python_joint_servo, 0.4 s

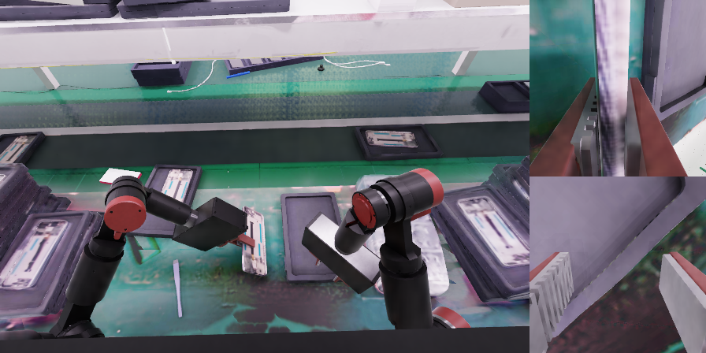R joints 123 -111 -111 -105 -12 138 66, 310 -127 61, 10 0 -99, -72 -69 -7, 42. L joints -102 -97 130 -120 -32 101 -57, 376 55 66, 1 -65 -76, 0 -76 65, 8. Torso joints 485. Base. Head 0 50. Camera 106 1 627, 65 1 -76, -2 -100 -3
right.servo_j([2.146, -1.942, -1.934, -1.840, -0.213, 2.408, 1.144])
right.gripper.move(0.042)
left.servo_j([-1.775, -1.687, 2.275, -2.088, -0.563, 1.757, -0.995])
left.gripper.move(0.008)
torso.move(0.485)
base.move(0.000, 0.000, 0.000)
head.move(0.000, 0.871)

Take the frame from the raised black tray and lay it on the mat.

right.servo_j([2.228, -1.848, -2.040, -1.835, 0.005, 2.412, 0.777])
left.servo_j([-1.759, -1.674, 2.280, -2.076, -0.552, 1.736, -0.974])
left.gripper.move(0.057)
base.move(0.000, 0.000, 0.001)
